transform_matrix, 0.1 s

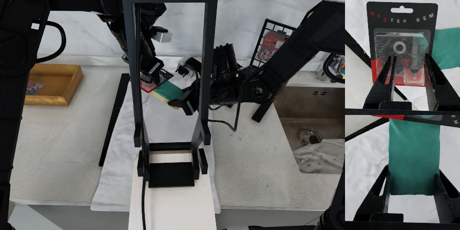R 319 -28 151, 49 65 -59, 79 -61 -1, 46. L 367 42 182, 23 -25 -94, -69 -72 2, 32. Camera -110 12 579, 65 -4 -76, -4 -100 2
right matrix: 0.364 0.795 0.486 0.319 0.464 -0.607 0.645 -0.028 0.808 -0.010 -0.589 0.151; gripper: 0.046
left matrix: 0.682 -0.693 0.235 0.367 -0.647 -0.721 -0.247 0.042 0.341 0.017 -0.940 0.182; gripper: 0.032

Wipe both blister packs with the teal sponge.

right matrix: 0.393 0.775 0.495 0.297 0.467 -0.632 0.618 -0.076 0.792 -0.012 -0.611 0.151; gripper: 0.001
left matrix: 0.685 -0.686 0.245 0.371 -0.645 -0.728 -0.234 0.045 0.338 0.002 -0.941 0.181; gripper: 0.000
